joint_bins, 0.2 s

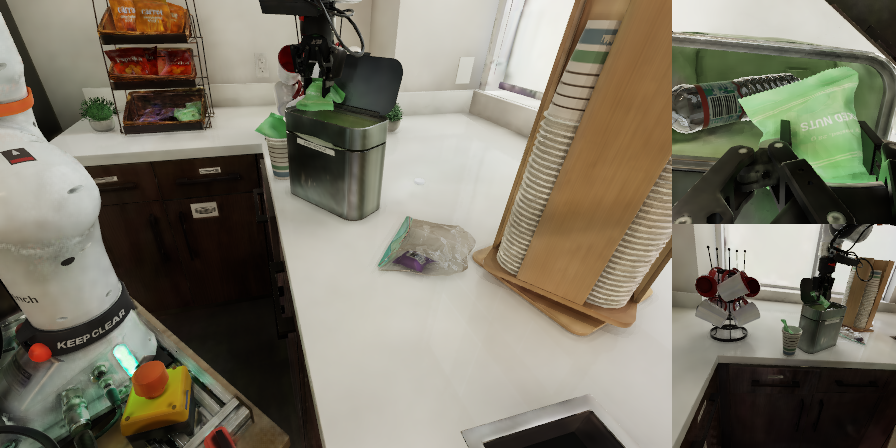R joints 1 -1 -1 -106 0 105 1, 555 -6 255, -3 0 -100, 3 100 0, 50. Camera -64 -502 406, 69 49 -54, 58 -81 2

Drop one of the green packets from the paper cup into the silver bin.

128 128 128 128 128 128 127 32
